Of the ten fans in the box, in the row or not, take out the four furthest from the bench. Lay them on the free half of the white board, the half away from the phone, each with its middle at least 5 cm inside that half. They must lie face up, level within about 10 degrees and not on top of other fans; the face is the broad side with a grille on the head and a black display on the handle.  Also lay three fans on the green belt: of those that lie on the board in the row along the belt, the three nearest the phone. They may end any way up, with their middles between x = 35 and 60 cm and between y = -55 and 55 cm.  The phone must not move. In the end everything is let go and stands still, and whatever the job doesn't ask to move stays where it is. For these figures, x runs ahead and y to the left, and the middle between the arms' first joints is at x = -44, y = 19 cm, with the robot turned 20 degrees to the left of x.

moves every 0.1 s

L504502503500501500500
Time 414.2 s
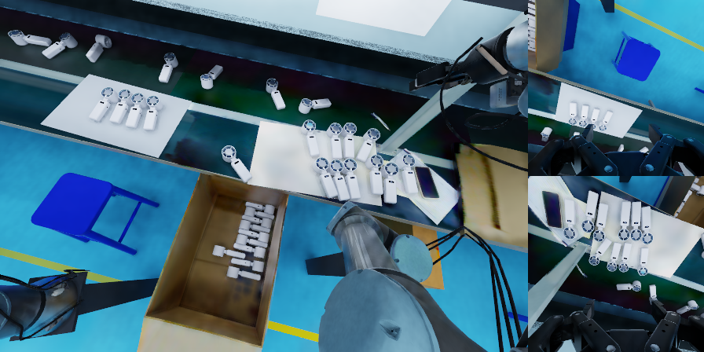C565 R607581353493587549401500486088 L324584319494589545401500487088

L515506511499506501500
L534514524497512501500
L559525537495520503500
L586536548493528504500
L615549553491537505500
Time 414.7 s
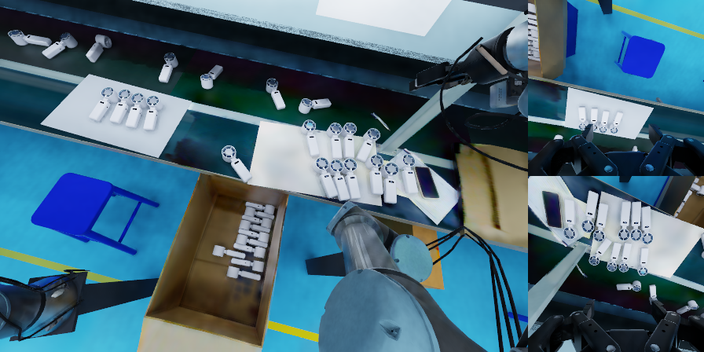C565 R607581353493587549401500486088 L336589327498590543400497502088

L597541542492530504500
L618551538491536505500
L639561529491541506500
L616551520493534505500
L640564509492540507500
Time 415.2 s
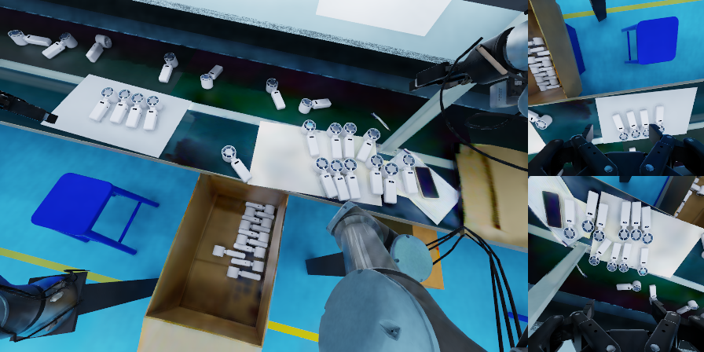C565 R607581353493587549401500486088 L372605338508594533408494539088

L605549502494530505500
L630563488492537507500
L599549487494528505500
L626565470493537507500
L597551473495528505500
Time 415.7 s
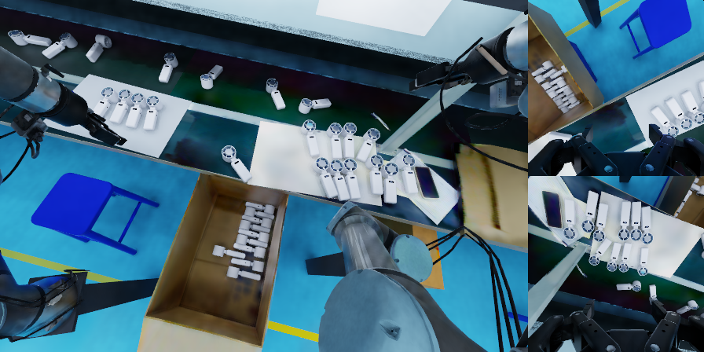C565 R607581353493587549401500486088 L407621336511597523427493568088

L621568453494537507500
L592553461495529505500
L612569438494536507500
L585554449495528506500
L600569427495535507500
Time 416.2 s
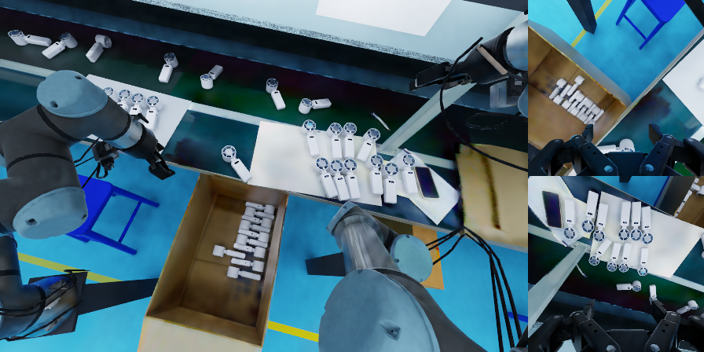C565 R607581353493587549401500486088 L438639322511599513455493589088

L574553441496527506500
L584567420495533507500
L562551436496525505500
L569563417496531507500
L568570403496534507500
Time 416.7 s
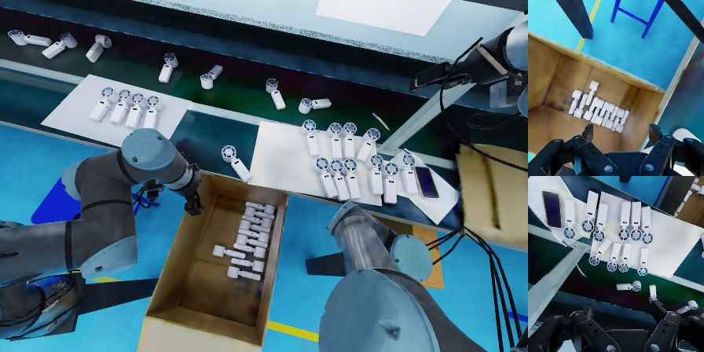C565 R607581353493587549401500486088 L461657301508600506484495599088

L553558420497528506500
L549561413497529506500
L540557416497527506500
L533552421497525506500
L524542436498520505500
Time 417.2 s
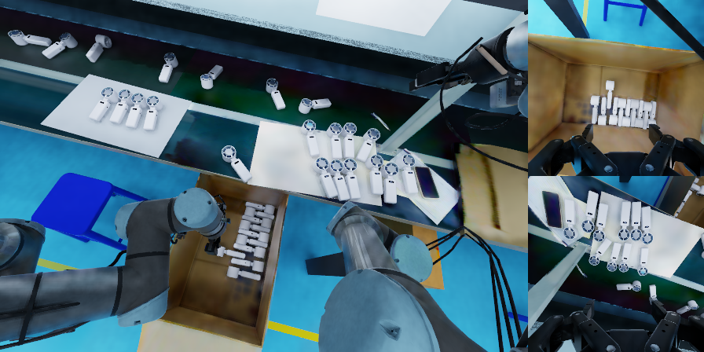C565 R607581353493587549401500486088 L475674276502600501514499599088

L515529456499513503500
L508518474499508502500
L504510486500504501500
L502505493
L501503496
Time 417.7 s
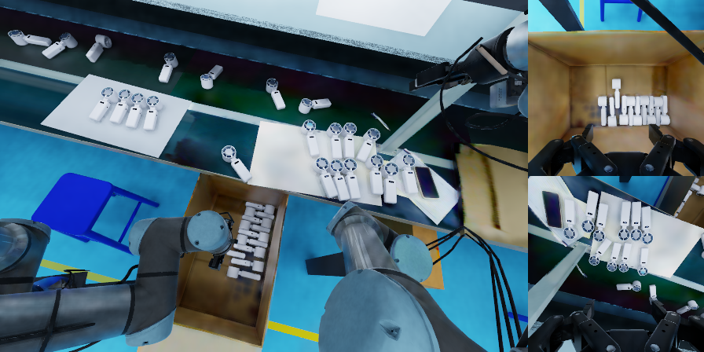C565 R607581353493587549401500486088 L478680268500600500523500597088

L501502498
hold
hold
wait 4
R502502502
R506508506500502500500
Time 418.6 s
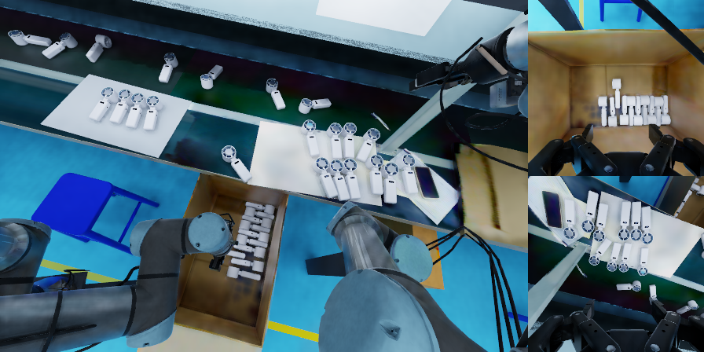C565 R607581353493587549401500486088 L478680267500600501523500597088

R513517513499504500500
R520529522498506500500
R527541530498509500500
R533554537497511500500
R536566541497513500500
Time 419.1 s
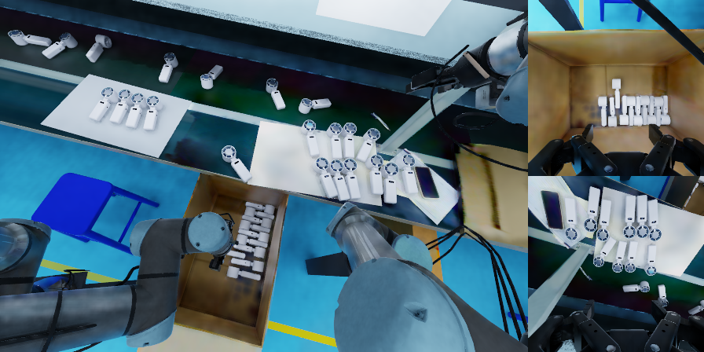C565 R613591360497588548400500493088 L478680267500600501523500597088

R538578543498516500500
R537587543498517500500
R534595541498519499500
R529601536499520499500
R524604530499521499500
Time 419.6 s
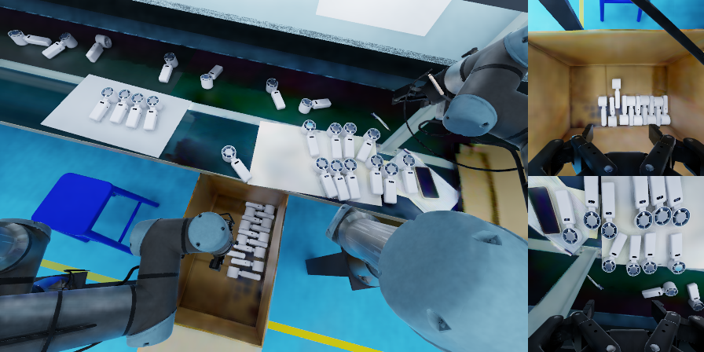C565 R624617373505589545401500511088 L478680267500600501523500597088

R518604522500521499500
R513602514501521499500
R507598506502521499500
R503591499502520499500
R499582493503519499500
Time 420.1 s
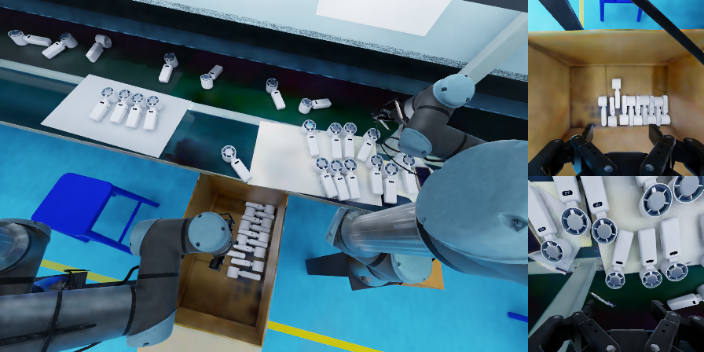C565 R628647377516588544405501533088 L478680267500600501523500597088

R497572488503518499500
R495562486503516500500
R494551485503514500500
R495540486502511500500
R496528489502508500500
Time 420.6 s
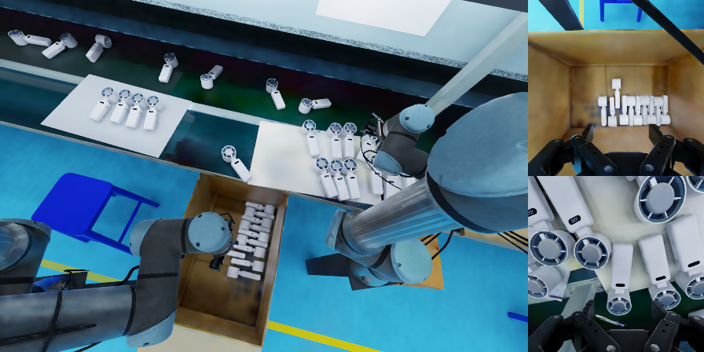C565 R627664374523587543412500547088 L478680267500600500523500597088

R497518492501505500500
R498510495
R499505497
R499503499
R500501499
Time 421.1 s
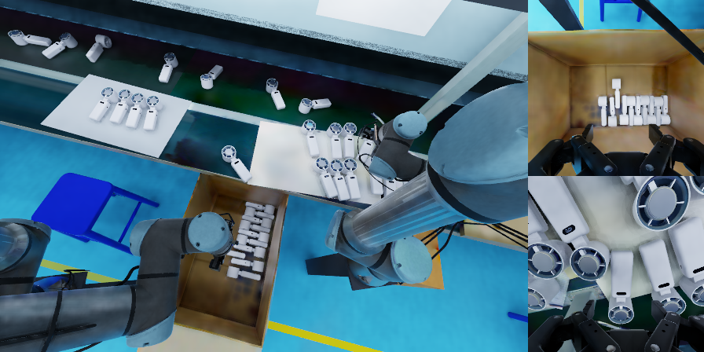C565 R627668372525587543413500550088 L478680267500600500523500597088

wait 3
L501505500
L505520501
L510544503500500502500
L514573504500500503500
L516602505501499505500
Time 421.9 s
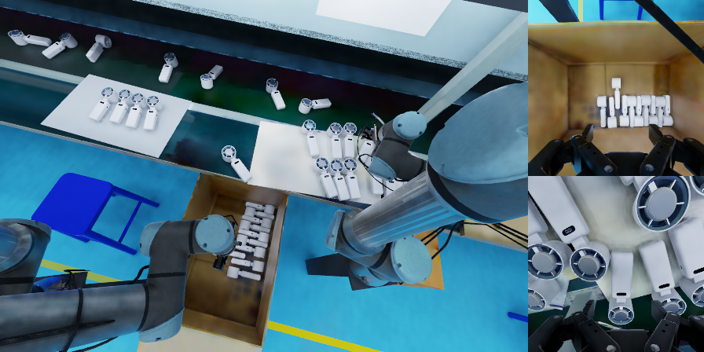C565 R627668372525587543414500550088 L481689268499600500523500597088

L512627506501499505500
L508605505501499505500
L500618506501499505500
L490627505501499505500
L489602504501499504500
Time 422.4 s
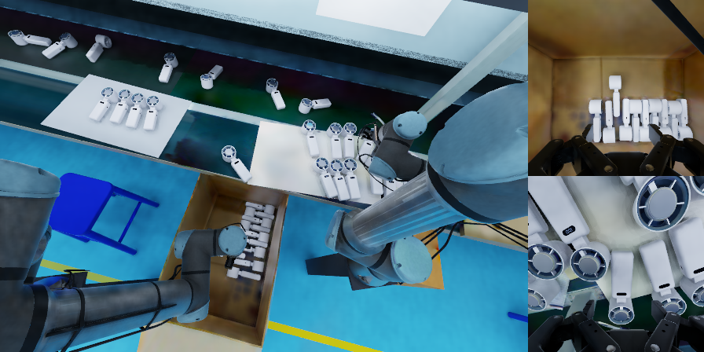C565 R627668372525587543414500550088 L483724269493600501522500597088

L480612504501499504500
L472614504501499505500
L466616503501499505500
L464606503501499504500
L468584502501499503500
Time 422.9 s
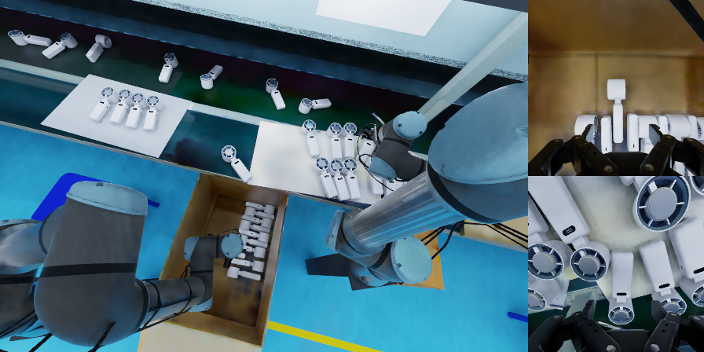C565 R627668372525587543414500550088 L475757270489599502521500598088

L477556502
L485533501
L492518501
L496509501
L498505501
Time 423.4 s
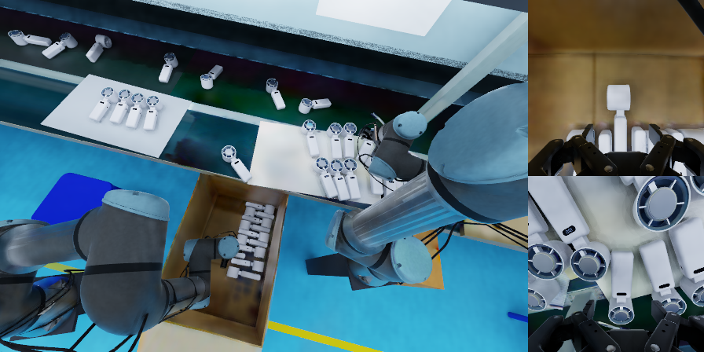C565 R627668372525587543414500550088 L471767270488599502521500598088

L499503501
hold
hold
hold
hold
hold
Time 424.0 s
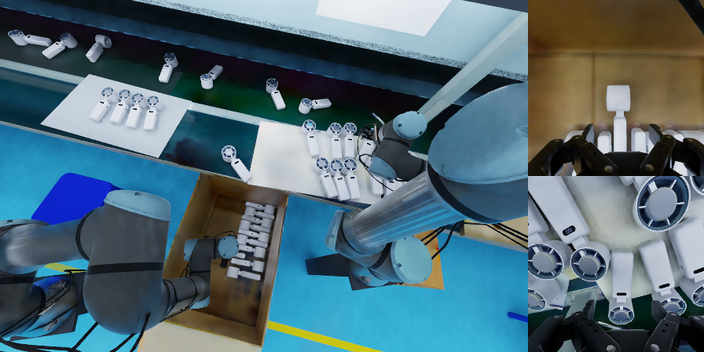C565 R627668372525587543414500550088 L470768270488599503521500598088

R501506503500500500472 L500504500500500500460
R502511505500500500472 L501508500500500500460
R502516508500500500472 L501513500500500500460
R503519508 L501516501
R503521509500500500482 L501518501500500500460
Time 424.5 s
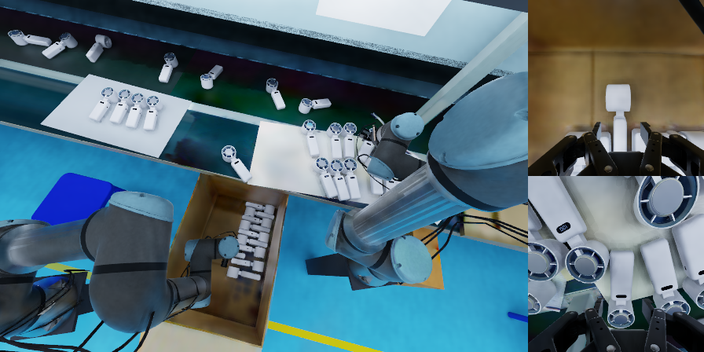C565 R627671373525587543413500550062 L471771270488599503521500598059

R503522508 L501518501500500500470
R504522507 L501519500500500500484
R504523507 L500519500500500500489
R504523506 L500519500500500500492
R503519505 L500516500
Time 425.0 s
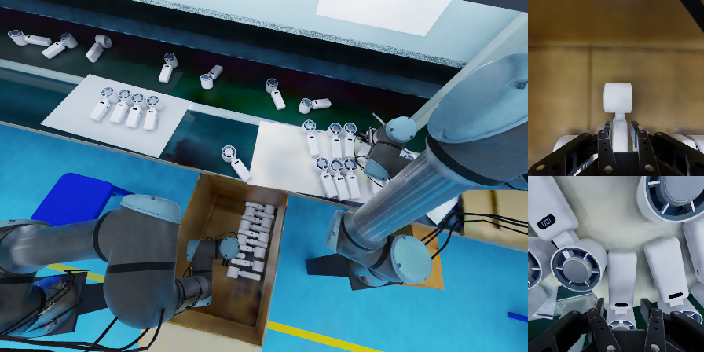C565 R628678376525587543413500550060 L471776270488599503521500598036

R503516504 L500513500
R502512503500501500460 L500510500500500500464
R502509502500501500460 L500508500500500500464
R501506501500501500460 L500505500500500500464
R501503501 L500503500
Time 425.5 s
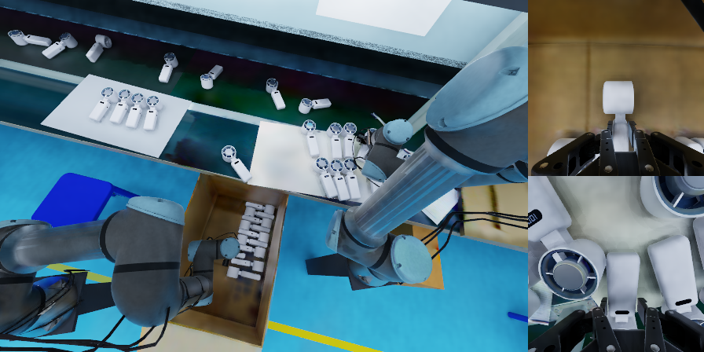C565 R629681377525587543414500551046 L471779270488599503521500598026

R500502500500500500460 L500502500500500500472
R500501500500500500460 L500501500500500500476
R500501500499500500460 L500500499500500500476
R500501500499500500460 L500500499500500500476
R500492500 L500484499
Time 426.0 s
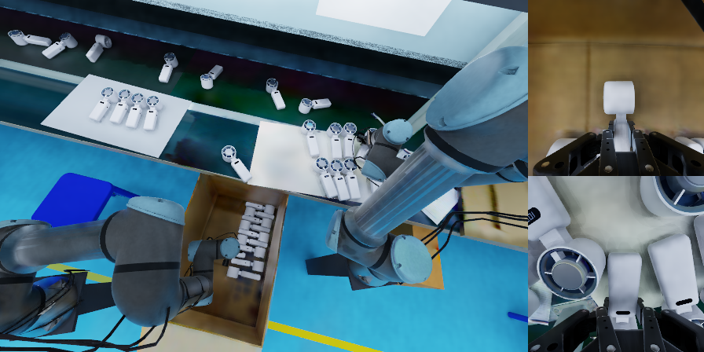C565 R629681377525587543414500551042 L471779270488599503520500598024

R500483501 L500468499
R500474503 L501452499
R501467506 L502441499
R501465508 L501436499
R502464510 L501434500
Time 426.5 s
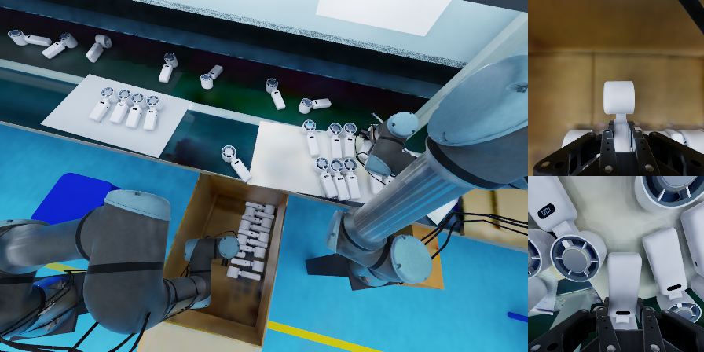C565 R629674378525587543414500551042 L471766270487599503520500598024

R502463512 L500434500
R503463513 L500435500
R502472511 L499451499
R501480507 L499466499
R501488504 L499480499
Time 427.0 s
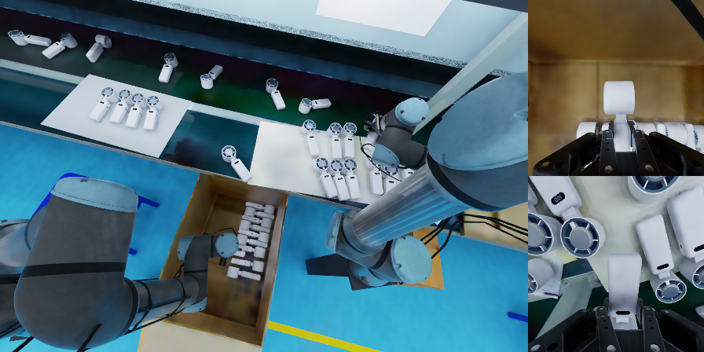C565 R630665381525587543414500551042 L471750270488599503520500598024

R500494502 L500489499
R500497501 L500494500
R500498501 L500497500
hold
hold
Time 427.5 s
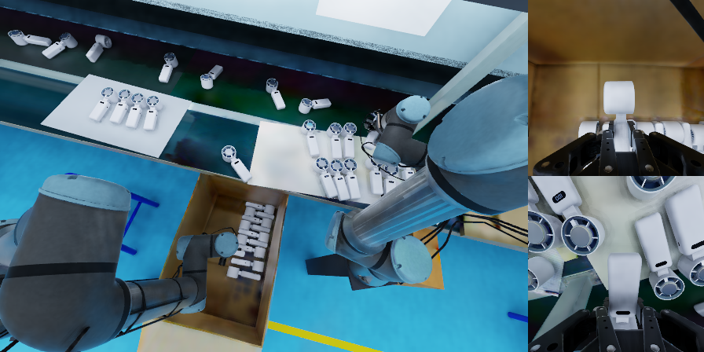C565 R630664382525587543414500551042 L471748270488599503520500598024

hold
hold
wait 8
R502503510500496500490
R505510535499488500490
R510521567499477500490
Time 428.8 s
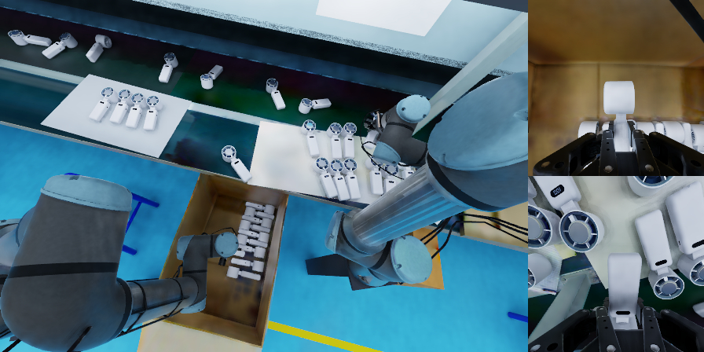C565 R630665385524587543412500547042 L471748270488599503521500598024

R515532593500468500490
R517540603501464500490
R516539591501468500490
R511530565501477500490
R507520540501485500490
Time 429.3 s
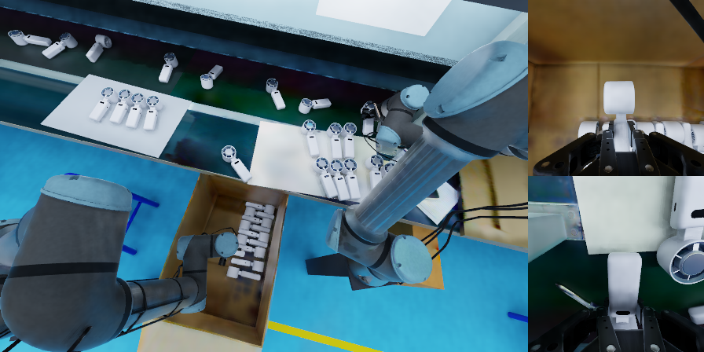C565 R634675410509587549402500518042 L471748270488599503521500598024

R504511521501492500490
R502505510500496500490
R501502505
R501501502
hold
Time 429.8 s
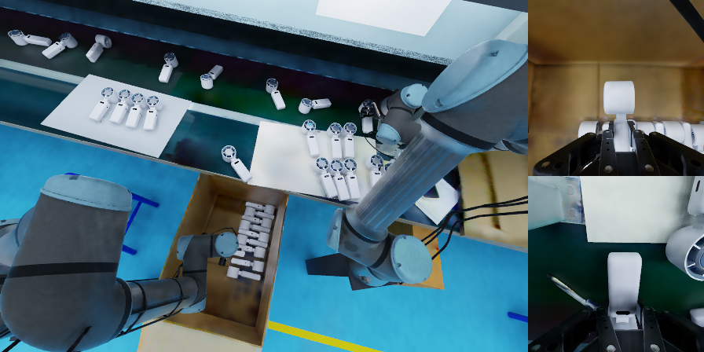C565 R635677414506587549401500513042 L471748270488599503521500598024

hold
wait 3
L501479500
L501457501
L502437504
L503424507
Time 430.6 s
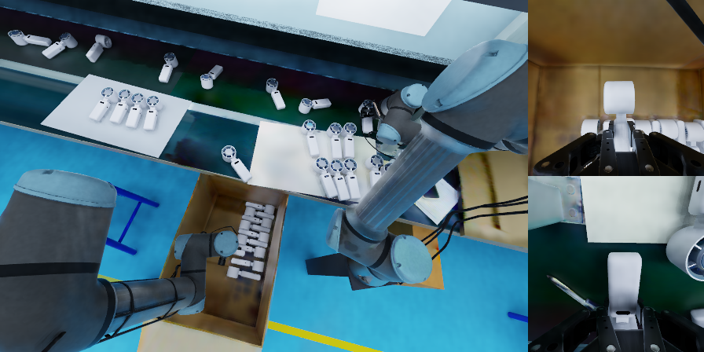C565 R635677414506587549401500513042 L471740271488599503520500598024

L504418511
L505415514
L507414518
L508414522
L511415527
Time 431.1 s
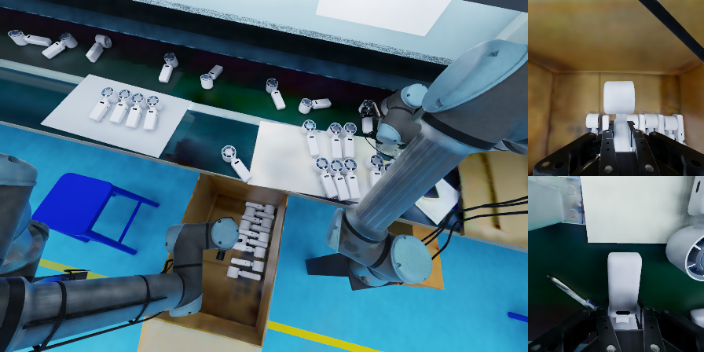C565 R635677414506587549401500513042 L473715275487599502520500598024

L512416530
L514419536508502499490
L516420540516503498490
L518422545524504496490
L520424548529505495490
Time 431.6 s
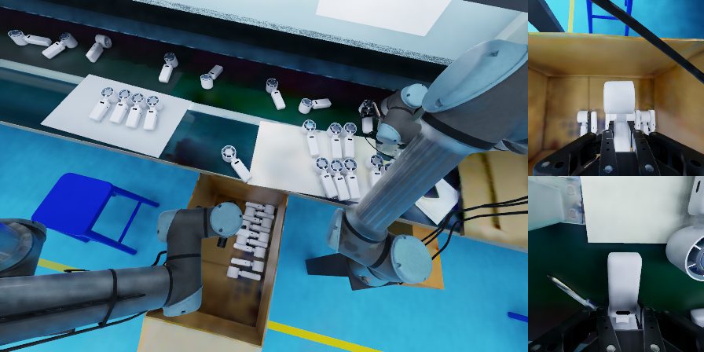C565 R635677414506587549401500513042 L477691286489598513522489597024

L522426551531505495490
L523428554532506495490
L524431557533506495490
L525433559533506494490
L520449546525504495490
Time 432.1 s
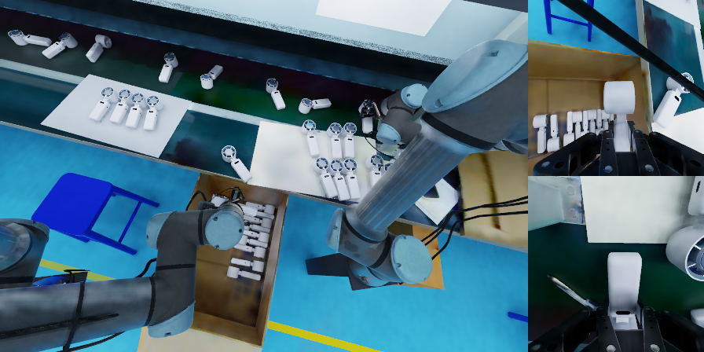C565 R635677414506587549401500513042 L483670302495589545526458587024

L515464531518503496490
L509479517510502498490
L506489508505501499490
L504494504
L503497502
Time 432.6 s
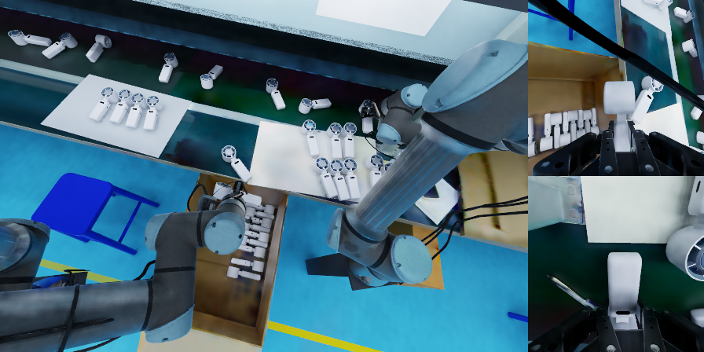C565 R635677414506587549401500513042 L486663308498583555527447581024

L502498501
hold
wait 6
L506501505501500499490
L524500521503502498490
L550499546507504496490
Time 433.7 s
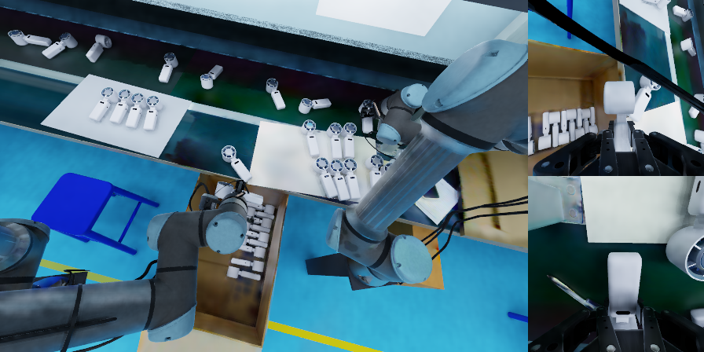C565 R635677414506587549401500513042 L489663310500583556527446580024

L575498578511506494490
L592499609516508492490
L575500594514506494490
L574503615518506494490
L564508632521504495490
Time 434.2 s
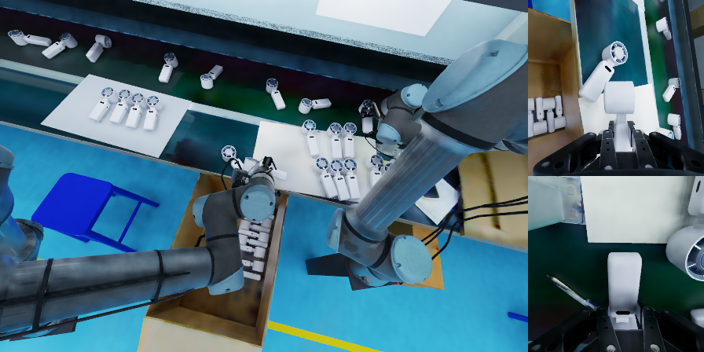C565 R635677414506587549401500513042 L512663337509574566528434570024

L548507608518503496490
L538512623520501497490
L523516627522500499490
L513514601517499500490
L502516601518498501490
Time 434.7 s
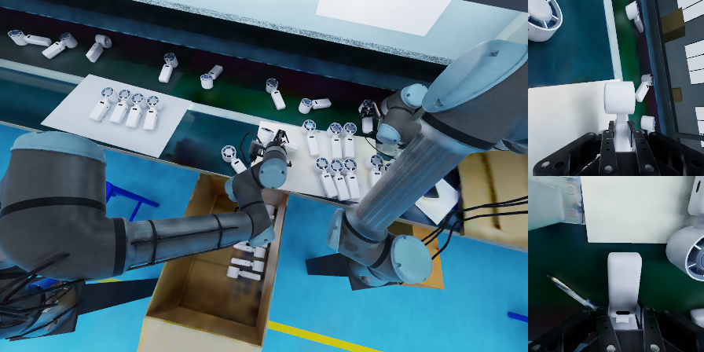C565 R635677414506587549401500513042 L524666372513559580527421554024

L493517589516497501490
L489515574513497501490
L490511552509497501490
L492507532506498501490
L495504517503499500490
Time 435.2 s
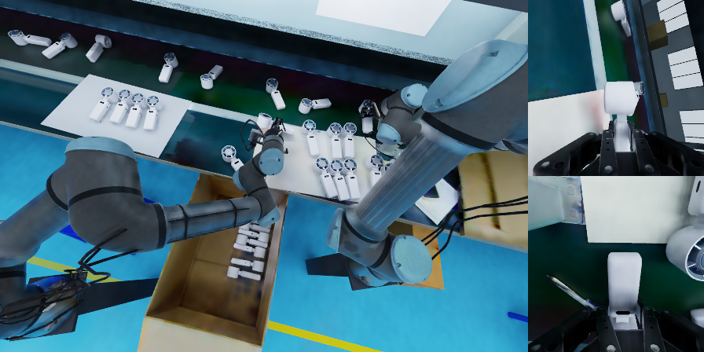C565 R635677414506587549401500513042 L522670392510549587527415545024

L497502509
L498501505
L498500503
hold
hold
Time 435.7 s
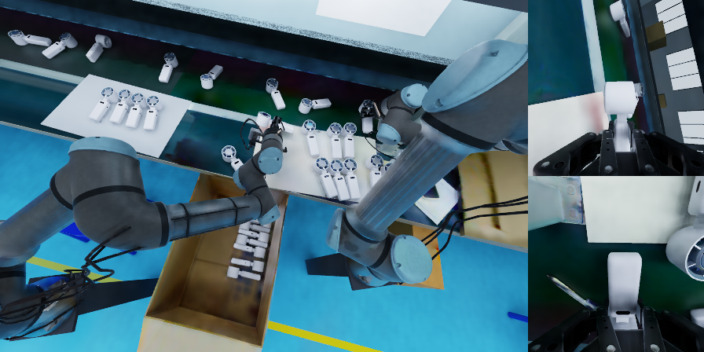C565 R635677414506587549401500513042 L522671394510548587527414544024

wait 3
R500504500 L500506499
R500508500 L500512499
R500511500 L500518499
R500514500 L501523499
R500512500 L501518499
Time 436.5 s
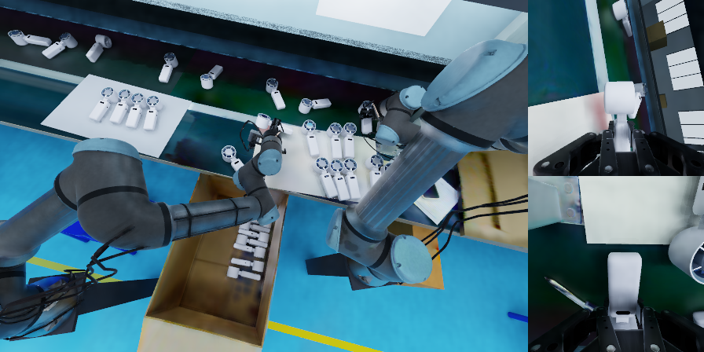C565 R635679414506587549401500513042 L521674394510548587527414544024

R500511500 L501514500
R500509500 L501511500
R500508499500500500516 L501508499500500500514
R500507499500500500516 L501507499500500500510
R500505499500500500516 L501504499500500500510
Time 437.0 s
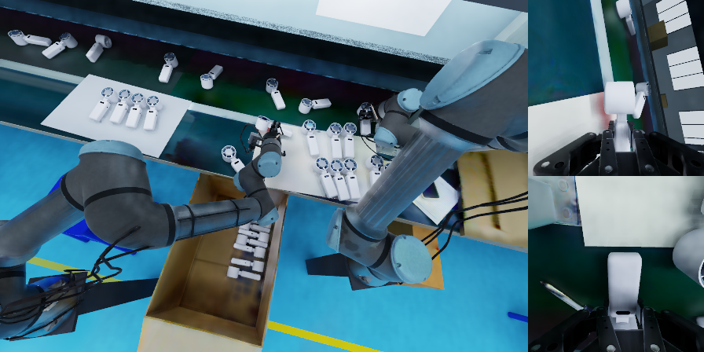C565 R635681414506587549401500513042 L521678394510548587527414544024

R500503499500500500516 L501503499500500500510
R499497498500500500516 L499501494500500500510
R499491496 L497500488
R499485494 L495500483
R499480493 L494497479
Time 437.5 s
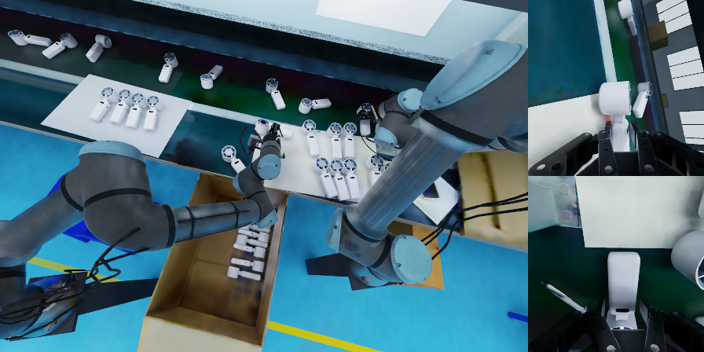C565 R635680414506587549401500513058 L521679392510548587527415544034

R499481494 L495495481
R496475490 L490483471
R493468486 L486471461
R490462480 L480461451492499500500
R488457476 L476455443484498500500
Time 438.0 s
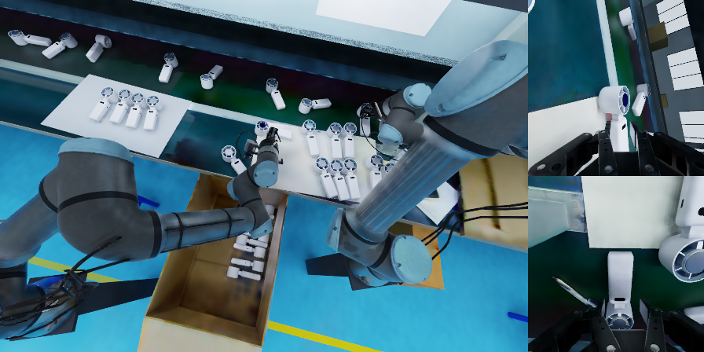C565 R633672410506587549401500513058 L517673382510550586527415546034

R486455472 L472453439476497501500
R484454470 L470452436471496501500
R483454469 L468452434469496501500
R482454468 L466452433467496501500
R482454467 L465452432467496501500
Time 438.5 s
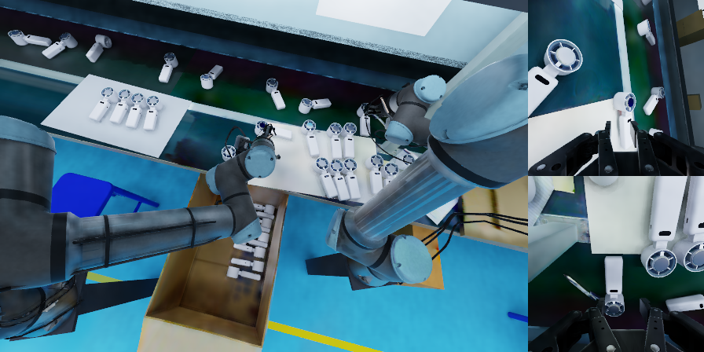C565 R629659402507587549401500513058 L509659364507572569525432569034

R481453466 L465452432466495501500
R481453465 L465452432466495501500
R481453464500499500500 L464452432466495501500
R480454464 L465450433466495501500
R480454463 L466450433466496501500
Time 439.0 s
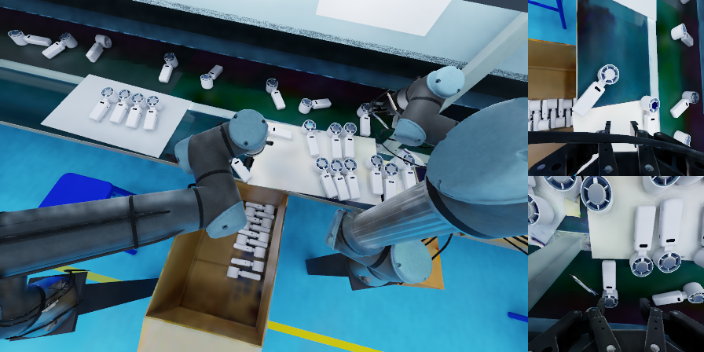C565 R623644391506587549401500513058 L499646344503592540522461589034

R480454463 L466449433466496501500
R479454463 L466449433466496501500
R484465471 L474460448474497501500
R489476480 L482472464482497500500
R493487488 L490482479490498500500
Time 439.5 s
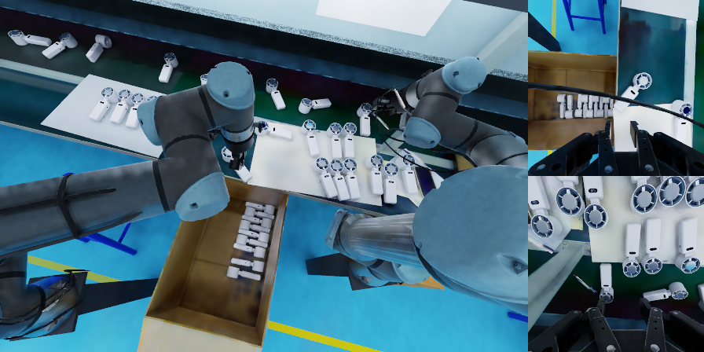C565 R618633382506587549401500512058 L491634327501599511519489597034

R496494494 L495490490495499500500
R498497497 L497494495
R499499499 L498496498
L499497499
hold
